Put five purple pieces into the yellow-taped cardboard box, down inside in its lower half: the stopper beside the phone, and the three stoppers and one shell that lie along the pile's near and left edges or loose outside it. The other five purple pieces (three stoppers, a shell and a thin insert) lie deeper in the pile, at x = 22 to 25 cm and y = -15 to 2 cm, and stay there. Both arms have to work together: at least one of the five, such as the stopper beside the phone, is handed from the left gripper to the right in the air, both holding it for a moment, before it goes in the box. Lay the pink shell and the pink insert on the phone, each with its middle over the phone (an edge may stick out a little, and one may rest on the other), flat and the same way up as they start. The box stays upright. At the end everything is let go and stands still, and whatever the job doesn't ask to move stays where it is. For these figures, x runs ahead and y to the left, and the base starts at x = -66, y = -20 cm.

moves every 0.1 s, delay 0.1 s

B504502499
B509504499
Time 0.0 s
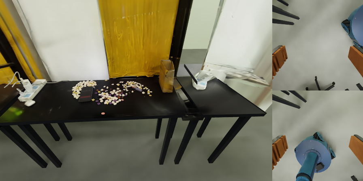C538 R620564273498598522579515440069 L377566272501598520578512439068 E500538

B513507499
B516508499
B517509500
B517509500
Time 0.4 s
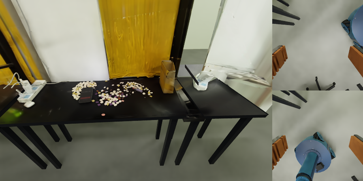C538 R620565275498598521579515441069 L377567273501598520579512440068 E500538

B517509500
B517509500
B517509500
B517509500
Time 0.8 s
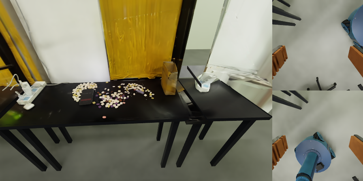C538 R621564274498598521579515440069 L379566274501598520578512439068 E500538

B517509500
B517509500
B517509500
B517509499
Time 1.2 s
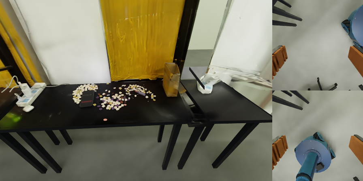C538 R621563277498598521579515441069 L379565276501598520579512440068 E500538

B516509500
B516510500
B516510500
B517509500
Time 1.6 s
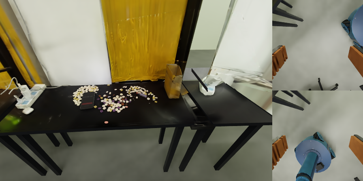C538 R620565275498598521579515441069 L378567274501598520579512439068 E500538

B517509500
B517509500
B517509500
B517509500
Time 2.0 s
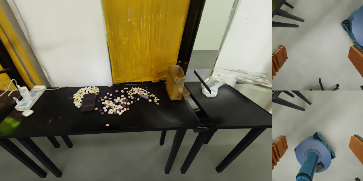C538 R620564275497598521579515441069 L378566272501598520579512440068 E500538

B517509499
B517509500
B517509500
B517509499
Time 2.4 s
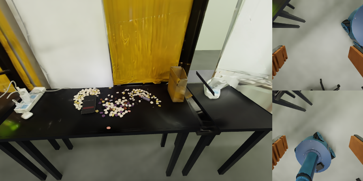C538 R620564272498598521579515441069 L378566271501598520579512439068 E500538

B517509500
B517509500
B517509500
B517509500
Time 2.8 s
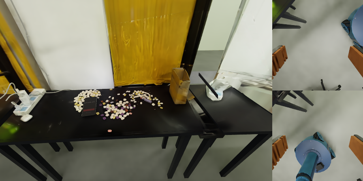C539 R618563274498598521579515440069 L376564275501598520578512439068 E500538

B517509500
B517509500
B517509500
B517509500
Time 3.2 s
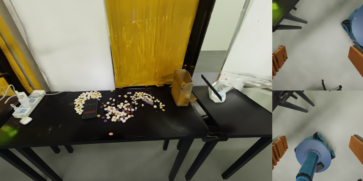C539 R618564272498598521579515440069 L376566272501598520578512439068 E500538

B517510499
B516510499
B516510500
B516509500
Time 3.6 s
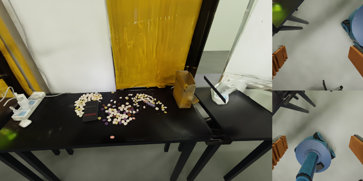C539 R621564275498598521579515441069 L379566273501598520579512440068 E500538

B517509500
B517509500
B517509500
B517509500
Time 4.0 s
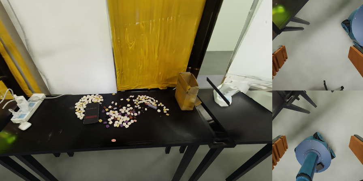C538 R619564275498598521579515440069 L377566275501598520578512439068 E500538

B517509500
B517509500
B517509500
B517509500
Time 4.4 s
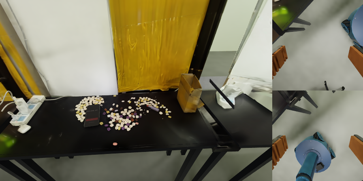C538 R619567273498598521579515440069 L377568273501598520578512439068 E500538

B517509499
B517509499
B517509500
B517509500
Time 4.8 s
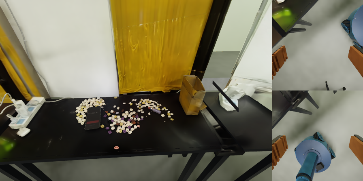C539 R620564275498598521579515441069 L378566273501598520579512440068 E500538

B517509500
B517509500
B517509500
B516509500
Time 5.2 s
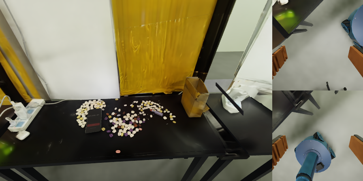C539 R621562274498598521579515440069 L379564274501598520578512439068 E500538

B516509500
B516509500
B517509500
B517509499
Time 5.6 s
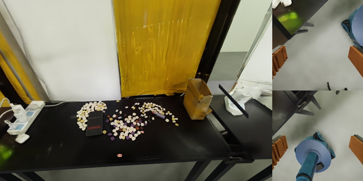C538 R620565274498598521579515440069 L378567275501598520578512439068 E500538

B517509499
B517509500
B517509500
B517509500
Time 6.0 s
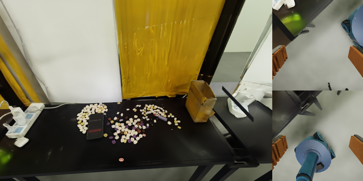C539 R621565274498598521579515441069 L379567273501598520579512439068 E500538

B517509500
B517510500
B517510500
B517509500
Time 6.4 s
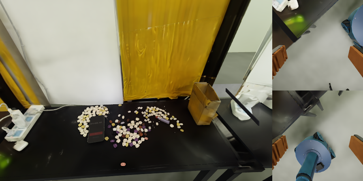C539 R621565272498598521579515440069 L379567273501598520578512439068 E500538

B517509500
B517509500
B517509499
B517509499
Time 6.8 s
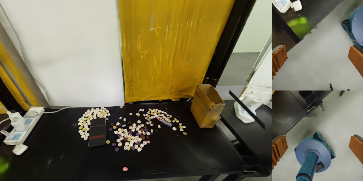C538 R620564275498598521579515440069 L378566274501598520578512439068 E500538

B517509500
B516509500
B516509500
B516509500
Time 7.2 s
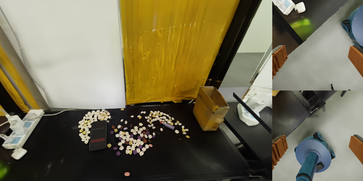C538 R619564275498598521578515440069 L377566276501598520578512439068 E500538

B517509500
B517509500
B517509500
B517509500
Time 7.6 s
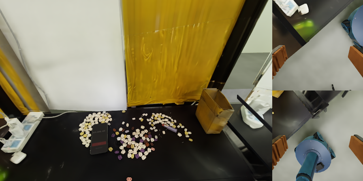C538 R623562274498598521579515441069 L381564272501598520579512440068 E500538

B517509499
B517509500
B517509500
B517509500
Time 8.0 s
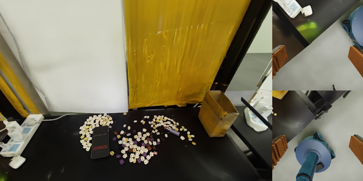C538 R622564278498598521579515440069 L380566278501598520578512439068 E500538

B517510500
B517510500
B517509500
B517509499
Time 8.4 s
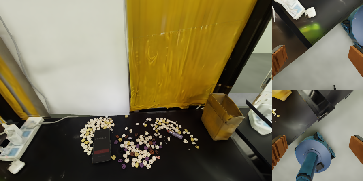C539 R620566272498598521579515440069 L377568272501598520578512439068 E500538

B517509500
B517509500
B517509499
B516509500
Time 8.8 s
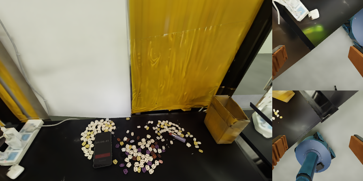C538 R622564275498598521579515441069 L379565273501598520579512439068 E500538

B516509500
B516509500
B517509500
B517509500
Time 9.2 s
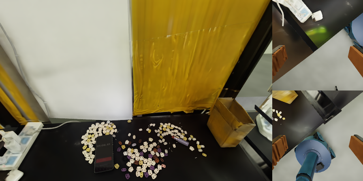C538 R621564274498598521579515441069 L378566273501598520579512439068 E500538

B517509500
B517509500
B517509499
B517509499
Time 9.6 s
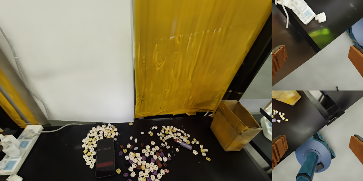C537 R620564274498598521579515441069 L378566272501598520579512440068 E500538

B517509500
B517509500
B517510500
B517510500
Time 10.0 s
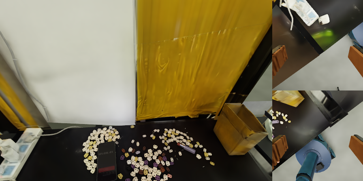C539 R619566275498598521578515440069 L377568276501598520578512439068 E500538

B517510500
B517509500
B517509500
B512506500
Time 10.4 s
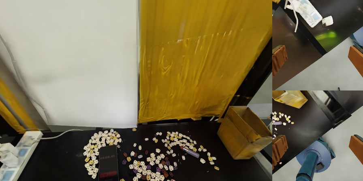C538 R620565273498598521579515440069 L377567274501598520578512439068 E500538

B508504500
hold
hold
hold
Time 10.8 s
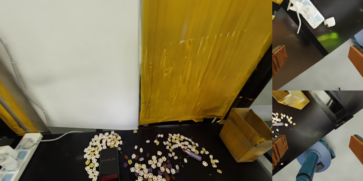C538 R620564271498598521579515441069 L378566269501598520579512440068 E498541

hold
E420609
E420609
E467563
E496515
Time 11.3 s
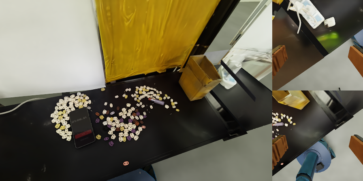C556 R607561302492598520591515462069 L373562241496598520591512461068 E485557

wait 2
L500500501
L501499506499499500500
L501498512499498501500
L502497517498497501500
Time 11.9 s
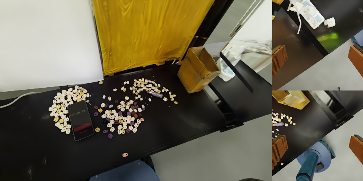C559 R606560303492598520592515463069 L373561241495598519592512463068 E484560

L504497523498497501500
L507499529497497502500
L510501535497496502500
L514504540497497503500
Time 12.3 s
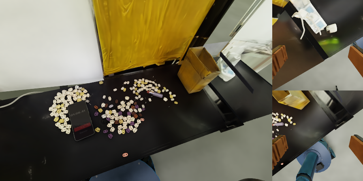C559 R606560303492598520592515463069 L375560252492599515594512467068 E484560

L518509544497498503500
L524515548497498502500
L529521550497498502500
L536528550496499502500
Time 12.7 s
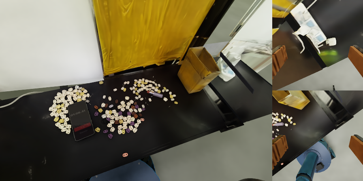C559 R606560303492598520592515463069 L383565272489599511595514471068 E484560

L542535548497500502500
L548542546497500501500
L554547541497501500500
L559551534498502500500
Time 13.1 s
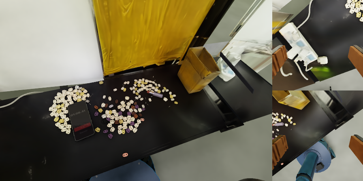C559 R606560303492598520592515463069 L401580293487599506595514472068 E484560

L563553527498503499500
L566554520498503498500
L567553511498503497500
L567549504498503496500
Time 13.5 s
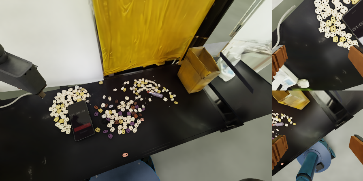C559 R606560303492598520592515463069 L432606305490599504594511468068 E484560

L566546498498503496500
L561540493498502496500
L555535490498502496500
L548529489498502497500
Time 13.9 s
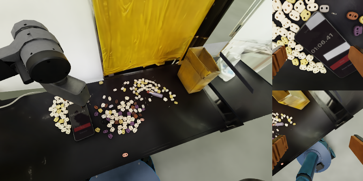C559 R606560303492598520592515463069 L457623303496600502594504466068 E484560

L539522489499502497500
L529515490499502497500
L516508494
L506503498
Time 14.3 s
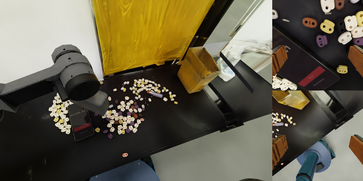C559 R606560303492598520592515463069 L469630300500600500593500464068 E484560

hold
hold
hold
hold
L500503499500495500460
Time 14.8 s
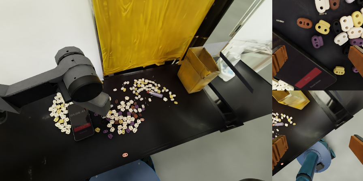C559 R606560303492598520592515463069 L470630300500600500593500463068 E484560

L500507499500490500460
L499508499500489500476
L499507498500490500487
L500507499500490500495
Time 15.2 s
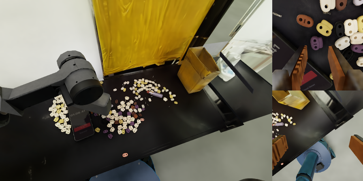C559 R606560303492598520592515463069 L470633300500600501597500477022 E484560

L500507499500489500500
L500508499500494500500
L500509500
L500506500
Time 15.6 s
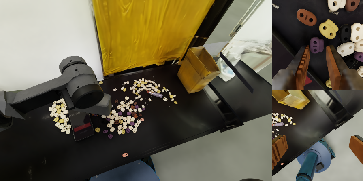C559 R606560303492598520592515463069 L470637299500600501599500489018 E484560

L500503500
L500503500
L500502501
L500501503
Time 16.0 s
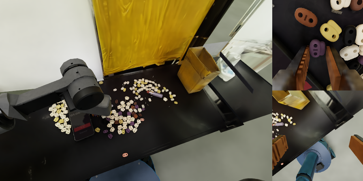C559 R606560303492598520592515463069 L470638299500600501599500489018 E484560

L501500502500500500492
L500500500500500500492
hold
hold
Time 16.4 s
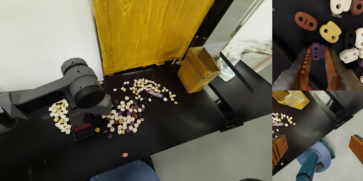C559 R606560303492598520592515463069 L470638300500600501599500489014 E484560

hold
L500494500500500500506
L500488500
L500492500
L500492500
L500488500
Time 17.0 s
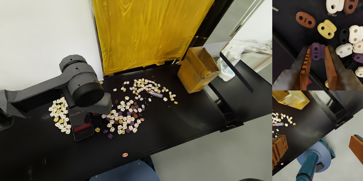C559 R606560303492598520592515463069 L471634300500600500599500489014 E484560

L500491500
L500497500
hold
hold
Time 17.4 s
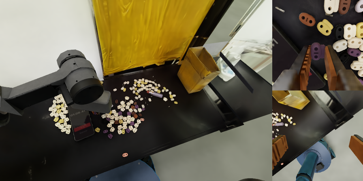C559 R606560303492598520592515463069 L471632300500600500599500489014 E484560

hold
L501501499499500499500
L505504496498499494500
L511506491496498488500
L515506487494497483500
L519502484492495478500
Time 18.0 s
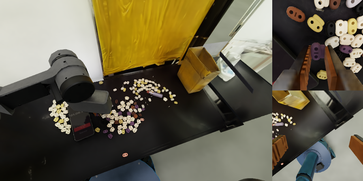C559 R606560303492598520592515463069 L475633297516599496598483492014 E484560

L522496482491492474500
L522488482490489472500
L520480484490486471500
L517471488490483470500
